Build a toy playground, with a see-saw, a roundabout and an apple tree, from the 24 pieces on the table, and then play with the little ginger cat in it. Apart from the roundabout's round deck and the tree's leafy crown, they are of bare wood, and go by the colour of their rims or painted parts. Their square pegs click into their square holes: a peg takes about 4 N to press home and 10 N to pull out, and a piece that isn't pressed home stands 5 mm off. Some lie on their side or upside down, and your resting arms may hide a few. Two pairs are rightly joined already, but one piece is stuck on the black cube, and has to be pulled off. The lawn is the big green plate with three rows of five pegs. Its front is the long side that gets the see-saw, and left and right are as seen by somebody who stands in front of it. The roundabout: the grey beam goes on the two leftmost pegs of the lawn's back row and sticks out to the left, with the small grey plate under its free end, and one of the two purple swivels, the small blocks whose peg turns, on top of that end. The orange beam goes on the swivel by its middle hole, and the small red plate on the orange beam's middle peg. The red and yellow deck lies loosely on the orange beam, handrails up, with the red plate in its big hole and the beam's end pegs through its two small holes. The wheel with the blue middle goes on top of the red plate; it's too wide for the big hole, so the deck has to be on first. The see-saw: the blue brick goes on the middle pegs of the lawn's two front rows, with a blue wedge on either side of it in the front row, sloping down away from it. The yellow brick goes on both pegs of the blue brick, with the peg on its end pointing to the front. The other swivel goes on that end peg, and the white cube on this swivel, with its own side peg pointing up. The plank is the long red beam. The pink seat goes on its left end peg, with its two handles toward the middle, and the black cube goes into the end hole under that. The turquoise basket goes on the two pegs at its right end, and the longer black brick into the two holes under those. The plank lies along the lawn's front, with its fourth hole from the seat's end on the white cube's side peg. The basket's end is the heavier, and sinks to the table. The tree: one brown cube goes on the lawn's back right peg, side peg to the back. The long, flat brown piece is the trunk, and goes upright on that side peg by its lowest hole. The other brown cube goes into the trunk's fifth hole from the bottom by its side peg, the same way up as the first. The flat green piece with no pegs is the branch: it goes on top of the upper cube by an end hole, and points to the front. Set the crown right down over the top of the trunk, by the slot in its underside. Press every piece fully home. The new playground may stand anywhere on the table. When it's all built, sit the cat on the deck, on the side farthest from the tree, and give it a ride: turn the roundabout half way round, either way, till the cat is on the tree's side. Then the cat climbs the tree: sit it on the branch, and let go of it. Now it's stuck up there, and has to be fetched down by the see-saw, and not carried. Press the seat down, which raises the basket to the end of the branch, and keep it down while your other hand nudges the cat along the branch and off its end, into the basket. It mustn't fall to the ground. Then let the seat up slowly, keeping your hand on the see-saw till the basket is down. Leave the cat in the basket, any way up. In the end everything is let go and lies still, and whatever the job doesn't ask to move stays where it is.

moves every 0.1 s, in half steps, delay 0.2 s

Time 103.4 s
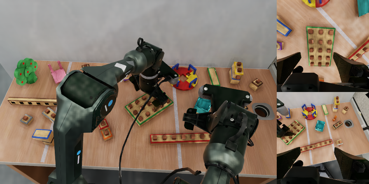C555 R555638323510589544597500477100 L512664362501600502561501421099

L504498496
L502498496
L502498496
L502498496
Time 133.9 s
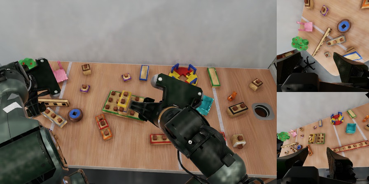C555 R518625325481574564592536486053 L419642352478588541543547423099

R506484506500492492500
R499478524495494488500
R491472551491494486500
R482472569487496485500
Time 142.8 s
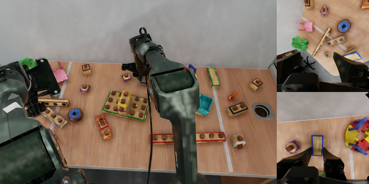C555 R511668388507598517598497481031 L419642352478588541543547423099

R491420438514518505490
R493434448514516505490
R497446446514516505490
R501452442516516505490
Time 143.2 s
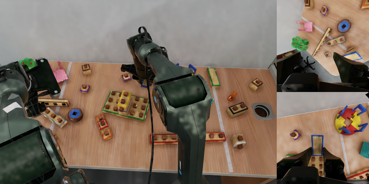C555 R512659375509598517596496471031 L419642352478588541543547423099

R499458452516514505490
R499470452516514507490
R503478450516514507490
R500482462516512507490
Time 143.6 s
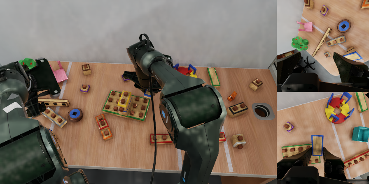C555 R515656362513598516592494462031 L419642352478588541543547423099

R498492464518512507490
R500502464518512507490
R495500476518508507490
R495512480518506509490
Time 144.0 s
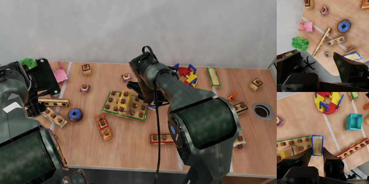C555 R519658350516598514588493454031 L419642352478588541543547423099

R493520484518506509490
R490516493518504509490
R486516501517502509490
R482514509517498511490
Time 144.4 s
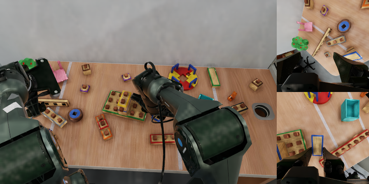C555 R522665342518597514585492449031 L419642352478588541543547423099

R481514511517498511490
R479510513517498511490
R479506519517498509490
R477504523515496509490
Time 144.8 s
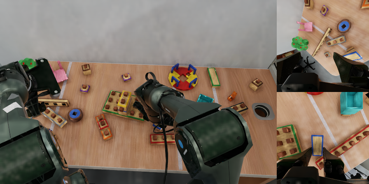C555 R522669339517597514585493447031 L419642352478588541543547423099

R477504525515496509490
R477506523513496509490
R477500523513496509490
R475504523513496509490
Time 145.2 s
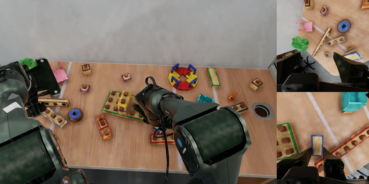C555 R522671339517597516584494447031 L419642352478588541543547423099

R475510523513494509490
R475508523513494509490
R475508523511494509490
R475508523511494509490
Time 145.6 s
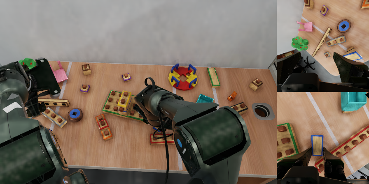C555 R522672339517597517584494447030 L419642352478588541543547423099

R475508523511494509490
R475508523511494509490
R475508523511494509490
R475508523511494509490
R475508523511494509490
R475508523511494509490
R475508523511494509490
R475508523511494509490
R475508523511494509490
R475508523511494509490
R487506515511494509490
R496506506511494509490
R494508506511494509524
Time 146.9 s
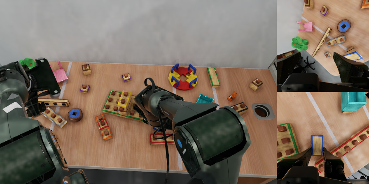C555 R522672339518597517584494446030 L419642352478588541543547423099

R492506508508496508524
R492506508506496506519
R485492521508496508500
R485492519508496508500
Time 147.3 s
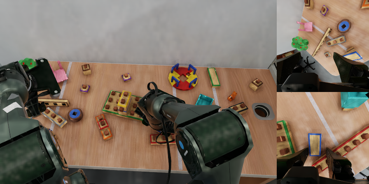C555 R523674337516597518585496447052 L419642352478588541543547423099

R485492519508498508500
R485492517508498508500
R489492515506500506500 L513488509500500498460
R491494511504500504500 L525474517502498494460
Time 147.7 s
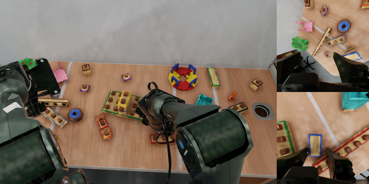C555 R523674338515597519586497448052 L419642352478588541543547423099

R490474503 L548466528505496490468
R488454497 L566464535507496488487
R490452495 L557472527505496490500
R493460490 L563478525505496488500
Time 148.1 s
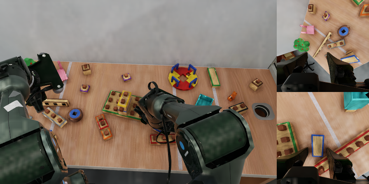C555 R522671339513597521585500448052 L425638356481588543547547425055

R495466490 L569482524505496486500
R494466492 L580482528507496484500
R490472501 L585484526507494482500
R486478509 L587486523505494482500
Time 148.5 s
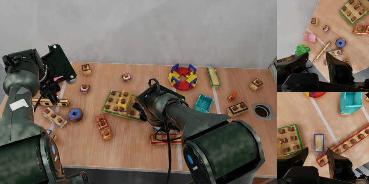C555 R521666338513597521585500448052 L436635360487588546552546428054

R483482513 L587488519505494482500
R494480508 L587492515503494482500
R508478502500502498500 L589494511503492482500
R518476495 L589496509501492482500
